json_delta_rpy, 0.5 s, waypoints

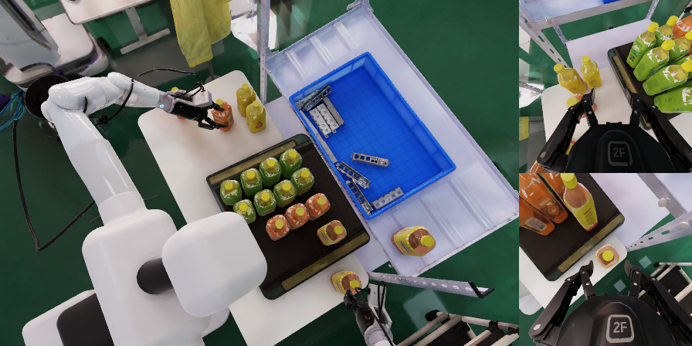R 503 -320 263, 26 34 -91, 79 -61 0, 65. L 365 488 270, 68 -25 -68, -34 -94 1, 65. Camera 235 -75 1446, 13 24 -96, 89 -46 0

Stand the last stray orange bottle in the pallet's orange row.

{"right": {"position": {"x": -0.4, "y": -0.6, "z": -0.3}, "rotation": {"roll": 0.0, "pitch": 0.0, "yaw": 0.1}}, "left": {"position": {"x": -5.9, "y": 102.6, "z": -8.4}, "rotation": {"roll": 1.1, "pitch": 1.7, "yaw": 17.1}, "grip": 0.70}}
